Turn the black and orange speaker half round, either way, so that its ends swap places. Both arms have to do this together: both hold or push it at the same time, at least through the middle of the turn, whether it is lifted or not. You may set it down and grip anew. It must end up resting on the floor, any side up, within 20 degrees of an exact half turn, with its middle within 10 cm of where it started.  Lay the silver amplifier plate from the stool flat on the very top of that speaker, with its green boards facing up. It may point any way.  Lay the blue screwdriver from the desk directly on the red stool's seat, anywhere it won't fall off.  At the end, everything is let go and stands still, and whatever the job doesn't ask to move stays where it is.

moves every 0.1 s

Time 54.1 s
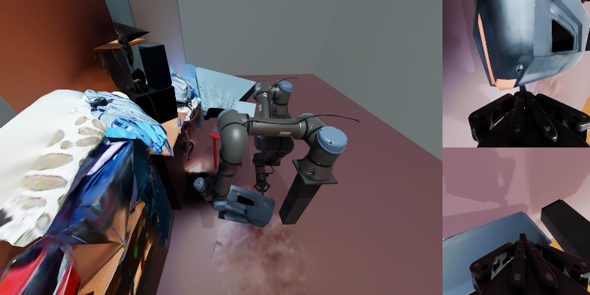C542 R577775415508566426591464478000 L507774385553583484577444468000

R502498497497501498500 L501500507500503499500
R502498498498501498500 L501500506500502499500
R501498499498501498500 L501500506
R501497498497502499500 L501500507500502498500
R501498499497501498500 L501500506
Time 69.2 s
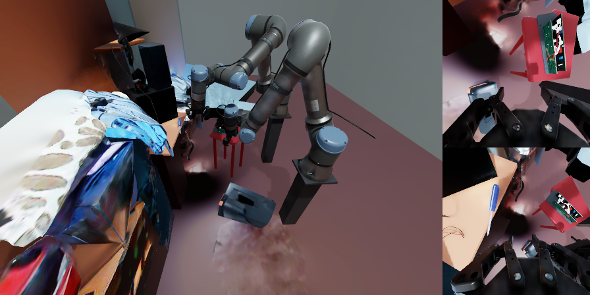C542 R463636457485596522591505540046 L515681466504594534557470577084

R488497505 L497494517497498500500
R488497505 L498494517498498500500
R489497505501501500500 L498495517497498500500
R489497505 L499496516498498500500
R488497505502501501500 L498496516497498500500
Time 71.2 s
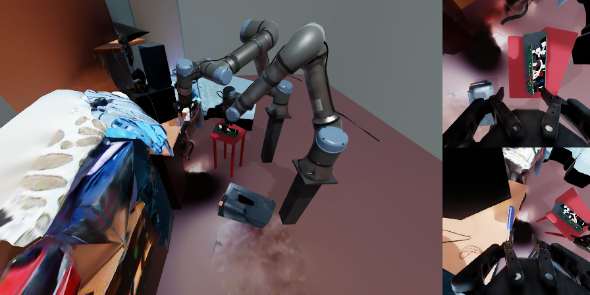C542 R445629465483594529594506534046 L512676492501598517548484586084

R490499504 L498499517496499500500
R490499504501502500500 L498498517496499500500
R489499504501502500500 L499499517496499500500
R490499505501503500500 L499499516496499500500
R493500503 L499499511
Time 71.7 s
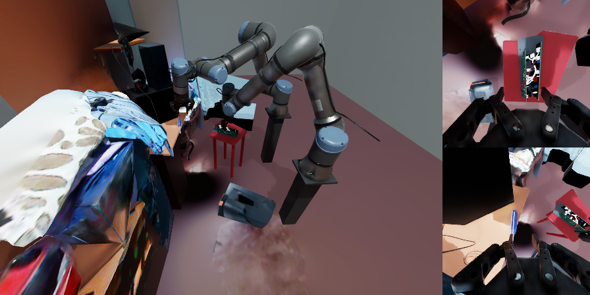C542 R441628467484594530595506531046 L511675499501599511547490588084

R494501503 L499499510498499500500
R494501502501501499500 L499500510498499500500
R493500503501502499500 L499501513497499500500
R494500503 L499500511497500500500
R495501503 L499500510497500500500
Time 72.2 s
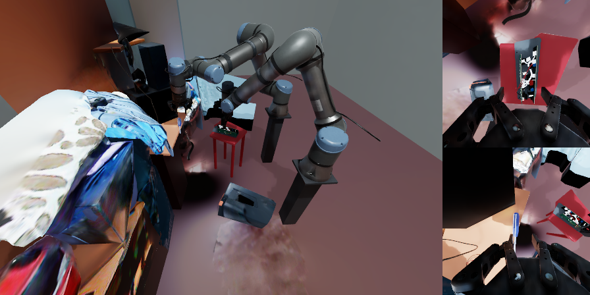C542 R438628468485594531596505529046 L510676503501600507546493589084

R495501503500501500500 L499500509
R495501502 L500500509498500501500
R495501502500502500500 L500500507498500501500
R496501501 L500500507
R497501501 L499500506498500500500
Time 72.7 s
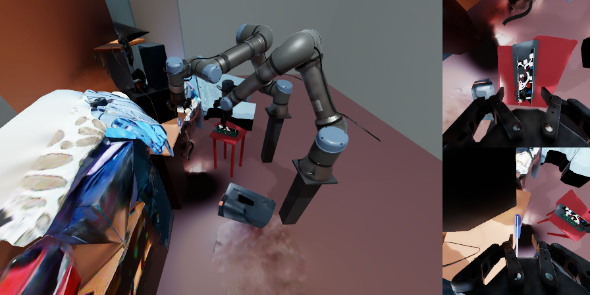C542 R436627469486594532596506527046 L509676507500600504546496589084

R497501501 L500500506
R497502501 L500500505498499500500
R497502501500501500500 L500500505
R498502501 L500500505
R498501501 L500500504
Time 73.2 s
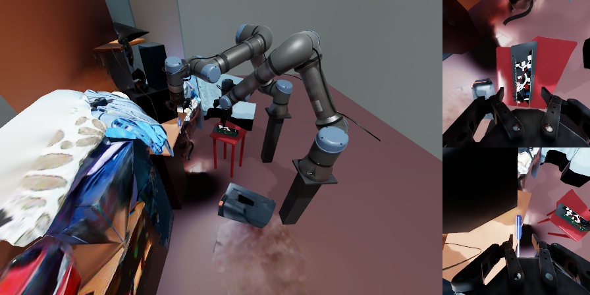C542 R435627469486594532596506526046 L509676509500600502545498589084

R498501501 L500500503499500500500
R498501501 L500500503
R498502501501501499500 L500500504
R499502501 L501500504
R498502500 L500500504499500500500
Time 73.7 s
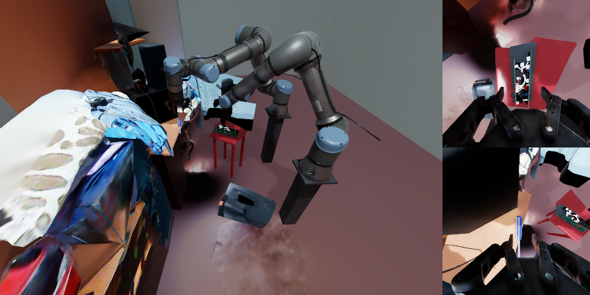C542 R435627470486594532597505526046 L509676510500600501545499589084

R498501501 L501500503
R498501501 L500500503
R498501501 L501500503
R498502501 L500500504499500500500
R498502501 L500500504
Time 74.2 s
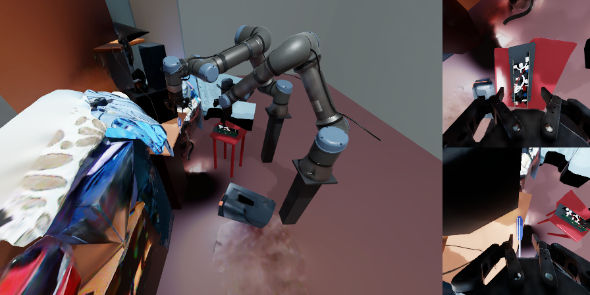C542 R434627470487594532597505525046 L509676511500600500545500589084

R499502501 L500499503
hold
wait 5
R499506501 L500504500
R499512502 L499508500
R498517503 L499513500
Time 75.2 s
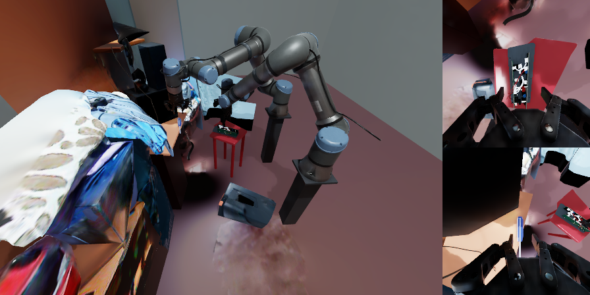C542 R433629471487594532597505526046 L509677512500600500545500589084

R498517503 L500514499499499500500
R498514503 L500512499
R499514503500501500500 L500512499
R499515503 L500512500
R498517503 L500513500500499500500
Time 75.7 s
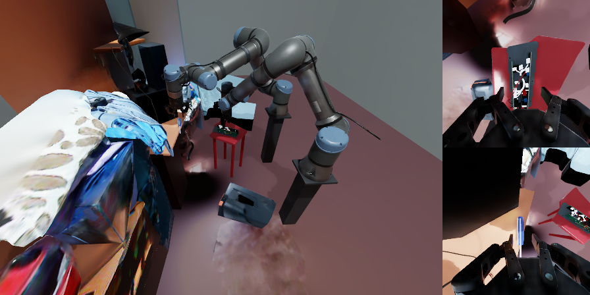C542 R432636472487594533597505525046 L508682512500600499544501590084

R498517503 L500513500
R498514502 L500512500
R499514502 L500512500500499500500
R498515503 L500512500
R499517504 L500514499
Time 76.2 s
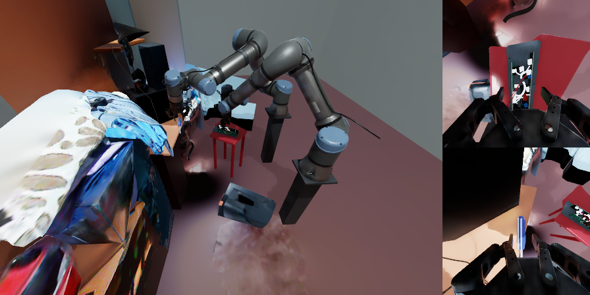C542 R431643473487594533597505525046 L508687512500600499543501590084

R498517504499500500500 L501514499
R499514502 L500512499500499500500
R499511502 L500510499
R500509501 L500510499
R500508501 L501509499
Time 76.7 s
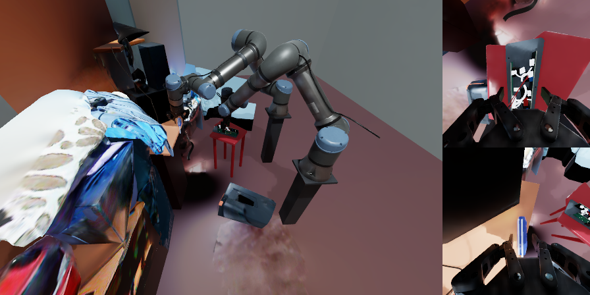C542 R431648474487594532597505525046 L508691512499600499542501591084

R499507501 L500508499
R499504501 L500505499
R500503501 L500505499
R500502500500500500460 L500503500500500500460
R500501500500500500460 L500502499500500500460
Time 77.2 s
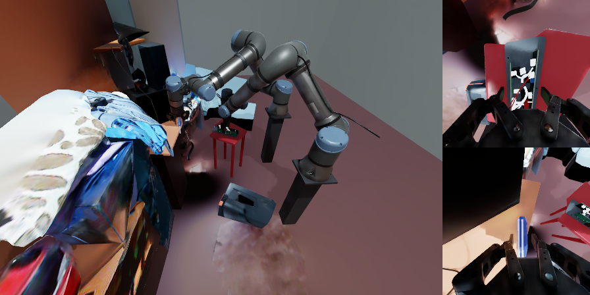C542 R431650475487594532597505525036 L508693512499600499542501591075

R500501500500500500460 L500501499500500500460
R500500500500500501472 L500501499500500500460
R500500500500500500476 L500501500500500500460
R501500500500500500476 L500501500500500499460
R501500499500500500476 L500501500500500499460
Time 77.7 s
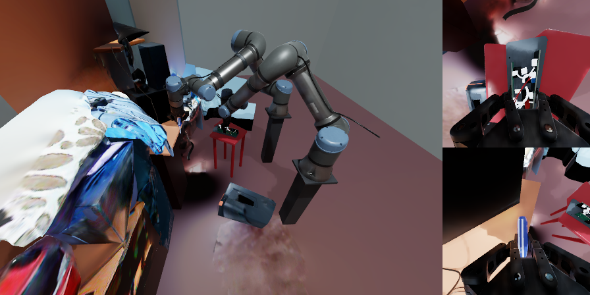C542 R431650475487594532597505525024 L508693512500600499542501591045

L500501500500500499460
hold
hold
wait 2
R502481496 L500488499
R503463493 L500476499
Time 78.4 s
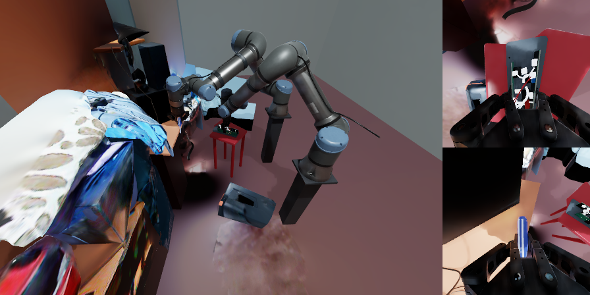C542 R431649475486594532597505525024 L508693512500600499542501591045

R504446490 L500464500
R504446489 L500463501
R504446489 L499462501
R504447489 L499462501
R503464493 L499475501
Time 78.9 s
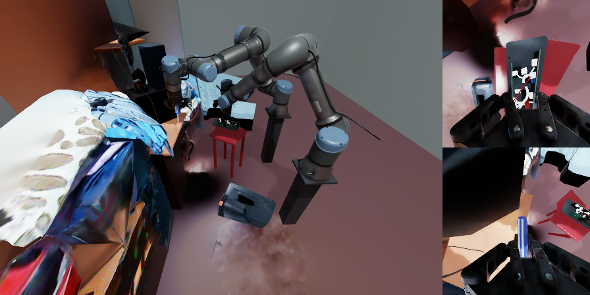C542 R433624470486594532597506525024 L508676511501600499542501591045

R502483496 L499488501
R501498499 L500498501
L500498501
R500498499 L500498501
R500498499
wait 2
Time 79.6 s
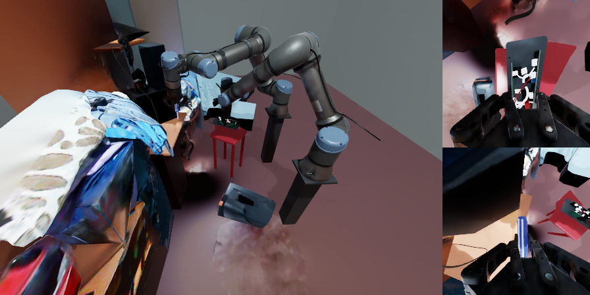C542 R433622469486594532597506525024 L508675512500600499542500591045

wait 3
L496501497501500501490
L484504488502501504490
L467508474504503507490
L453512459505504510490
L445512446505505513490
L443510436504505516490
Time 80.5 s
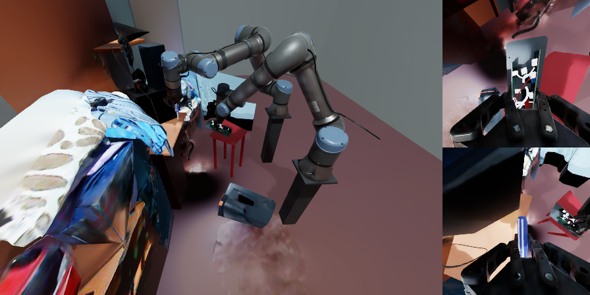C542 R433622469486594532597506525024 L491678497486599506547501588045

L444507428503505517490
L450503426502505517490
L458501427500504516490
L469498435498503515490
L478497447498502512490
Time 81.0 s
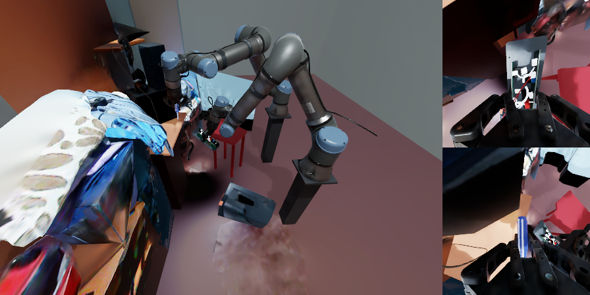C542 R433622469486594532597506525024 L472679466463592509551512585045

L488498466498502507490
L494499484499501503490
L499500496
hold
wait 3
L502510491
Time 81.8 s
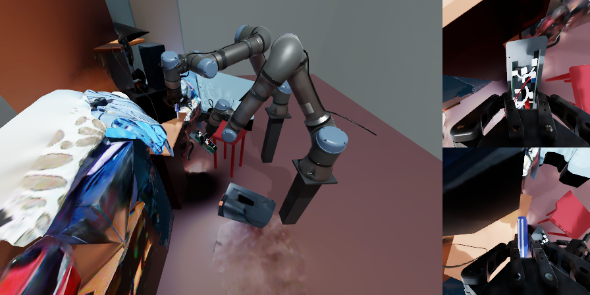C542 R433622469486594532597506525024 L470679460458591508551516584045

L509537471498499497490
L523575442496498493490
L544606417494496488490
L536576440496497491490
L553580435496497489490
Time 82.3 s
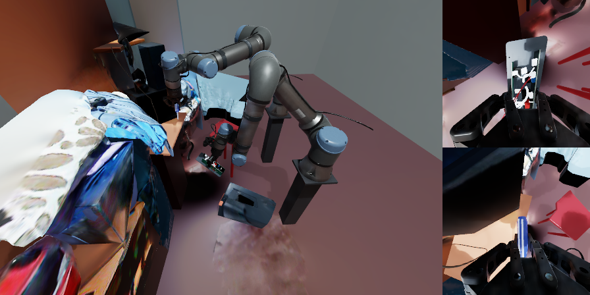C542 R433622469486594532597506525024 L482709435468595502550515586045

L574584429497498488490
L570576436497498489490
L580562447498498489490
L591553454499497488490
L585548458500497488490
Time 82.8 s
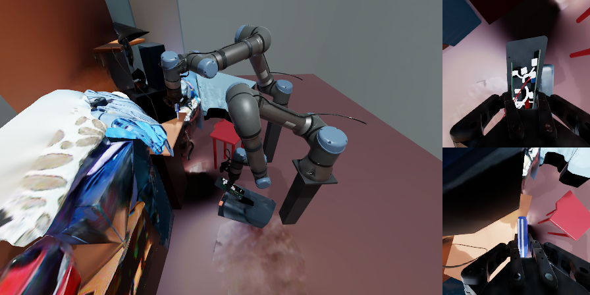C542 R433622469486594532597506525024 L519740408486599497548509587045

L577532473501498489490
L573522482502498490490
L588522482502498488490
L555510492502498493490
L525504498501500497490
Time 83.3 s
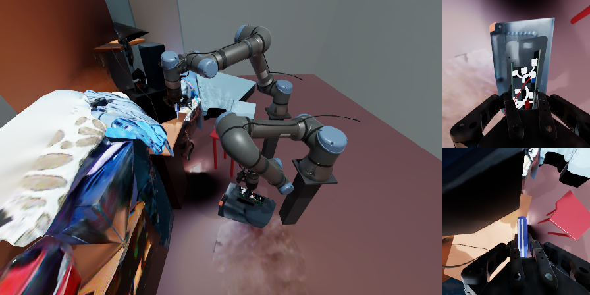C542 R433622469486594532597506525024 L548748401500600499546501589045

L507502500
L502501501
L502501501
L501501501
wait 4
L501506501
L501512501
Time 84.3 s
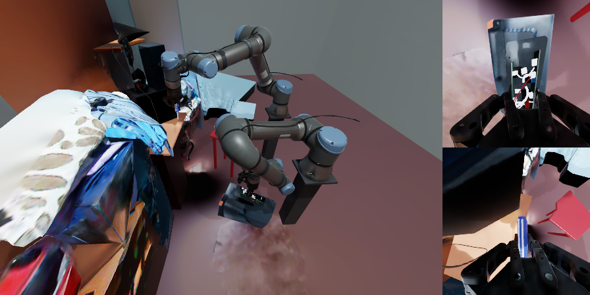C542 R433622469486594532597506525024 L549750401500600500547500588045

L501517501
L500517500
L501515500500499500490
L500512500
L500509500
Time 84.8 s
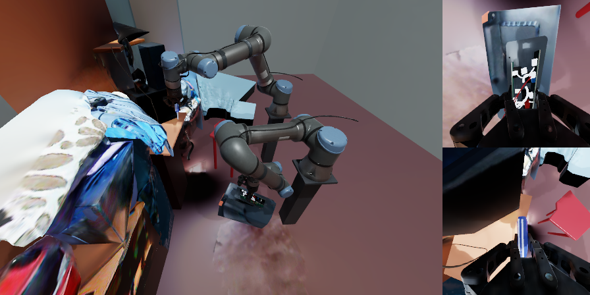C542 R433622469486594532597506525024 L549756401500600500546500589045

L500507500
L501506500
L500504500
L499503500
L499501500500500500524
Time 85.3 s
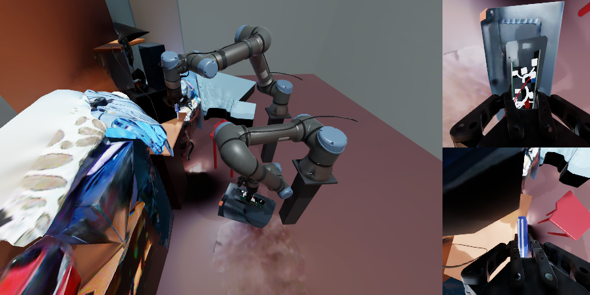C542 R433622469486594532597506525024 L549758401500600500546500589045

L500501500500500500524
L500500500500500500524
L500500500500500500517
L499500500500500500505
hold
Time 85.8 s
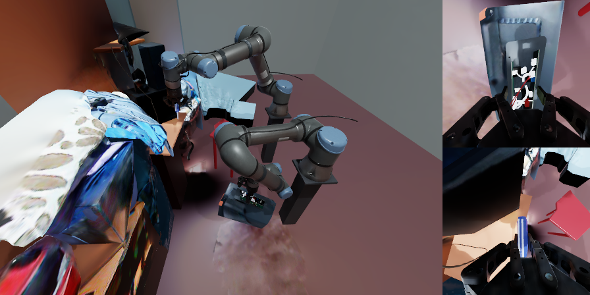C542 R433622469486594532597506525024 L549759401500600500546500589069

hold
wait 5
L500477500
L500455500
L499438500
L497440499
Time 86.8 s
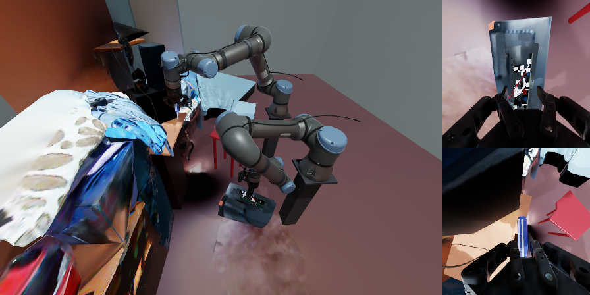C542 R433622469486594532597506525024 L549743401500600500546500589069

L489441499
L482441499
L485462500
L494483500
L502501500
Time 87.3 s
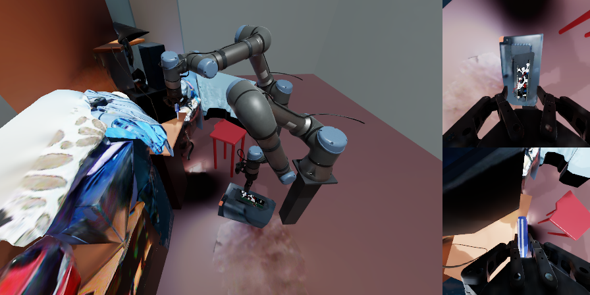C542 R433622469486594532597506525024 L544726401500600500546500589069

hold
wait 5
R501502500
R504508501
R509516503
R515525506
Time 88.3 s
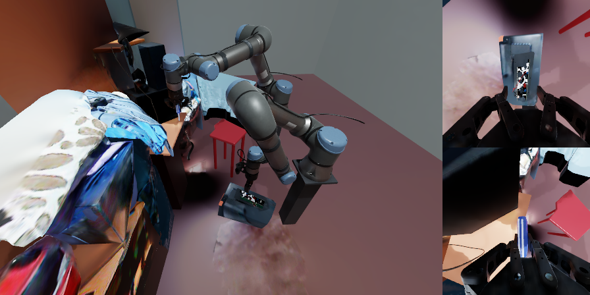C542 R435625470486594532597506525024 L544726401500600500546500589069

R521532508
R527539511
R533544514
R540548519
R546550523
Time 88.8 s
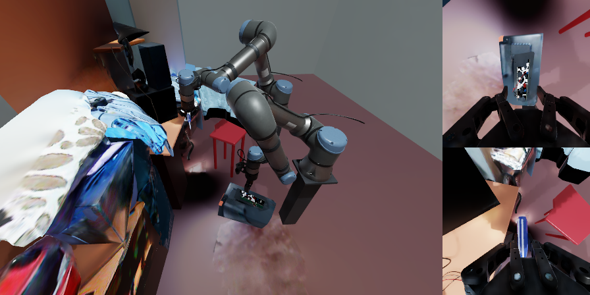C542 R447642475486594532597506525024 L544726401500600500546500589069

R551550528
R556550533
R560548537
R564546541
R565542543
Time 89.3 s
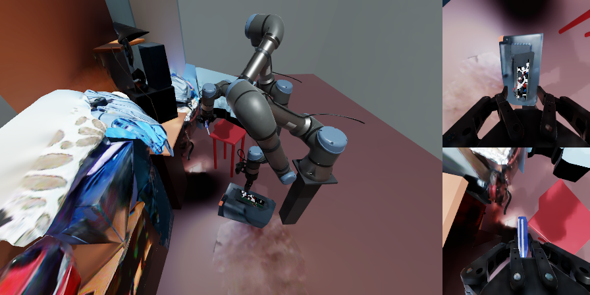C542 R475666492486594532597506525024 L544726401500600500546500589069

R565538545
R563532545
R559527544
R554522541
R547517537
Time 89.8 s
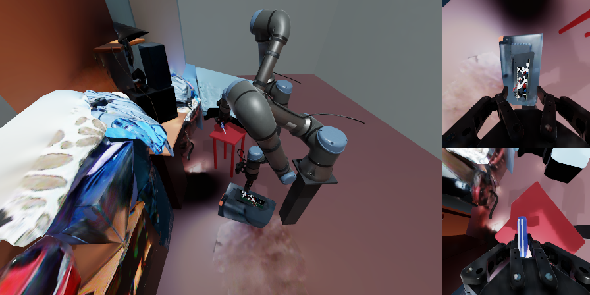C542 R502679512486594532597506525024 L544726401500600500546500589069

R540513531
R530509523
R518505514
R508502506
R502500502
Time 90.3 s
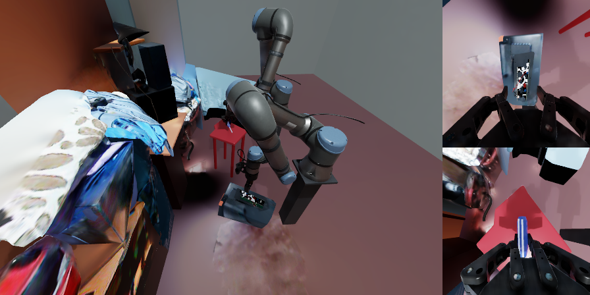C542 R512682520486594532597506525024 L544726401500600500546500589069

hold
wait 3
R501507500
R501513501
R501518501
R501517501
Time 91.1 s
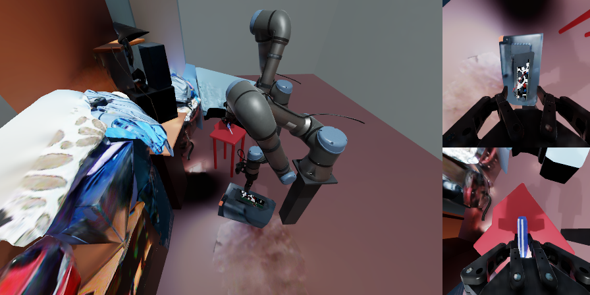C542 R512686520486594532597506525024 L544726401500600500546500589069

R501516501
R501513501
R501511501
R501508501
R501507501
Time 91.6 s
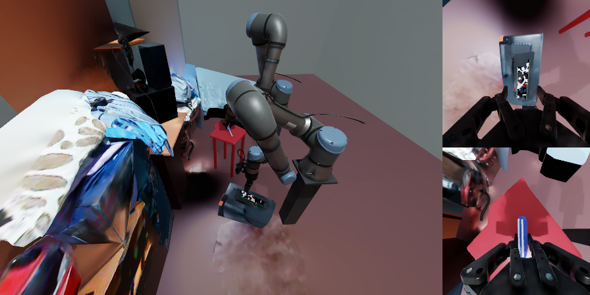C542 R512691520486594532597506525024 L544726401500600500546500589069

R500504501
R500503501
R500502500500500500527
R500501500500500500527
R500501500500500500527
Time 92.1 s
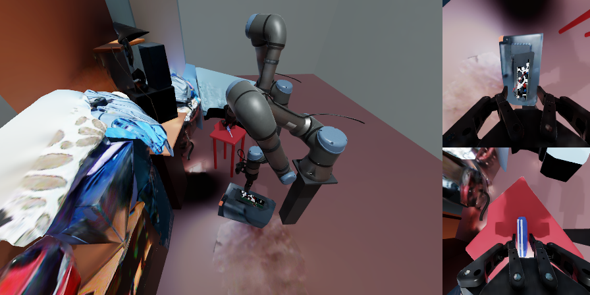C542 R512692521486594532597506525039 L544726401500600500546500589069

R500501500500500500518
R500501500500500500506
hold
hold
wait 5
R500478500
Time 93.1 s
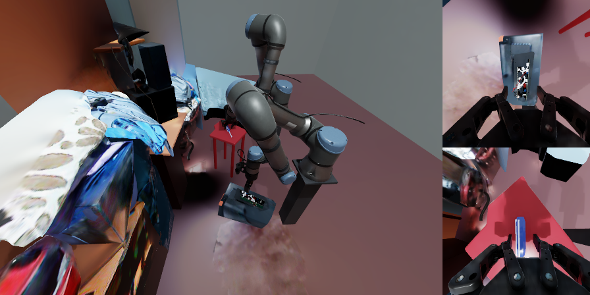C542 R512692521486594532597506525051 L544726401500600500546500589069

R500456500
R499438499
R499439499
R499439499
R500439500
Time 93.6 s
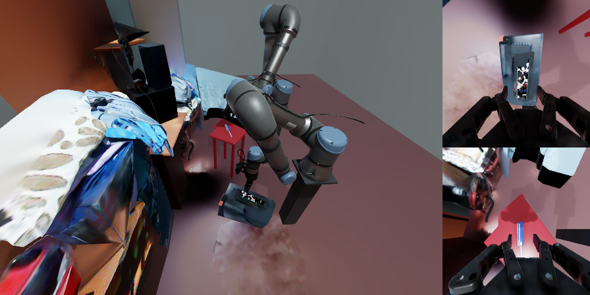C542 R512667521486594532597506525051 L544726401500600500546500589069

R500461500
R500483500
hold
hold
hold
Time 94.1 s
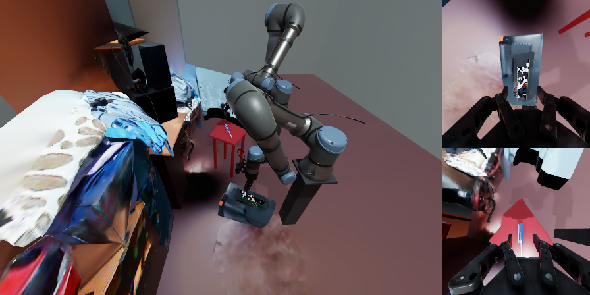C542 R512660521486594532597506525051 L544726401500600500546500589069

hold
hold
hold
hold
hold
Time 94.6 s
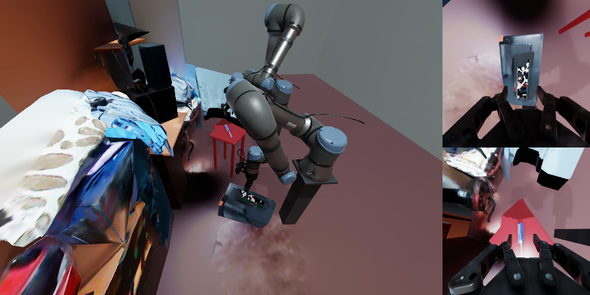C542 R512660521486594532597506525051 L544726401500600500546500589069

hold
hold
hold
hold
hold
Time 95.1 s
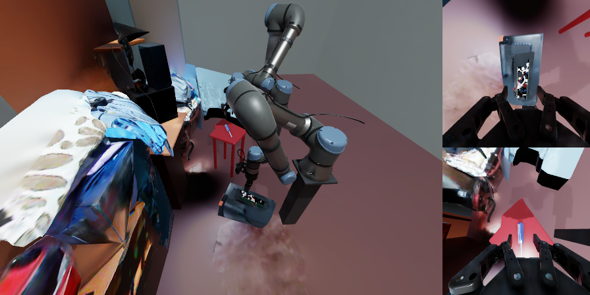C542 R512660521486594532597506525051 L544726401500600500546500589069

done
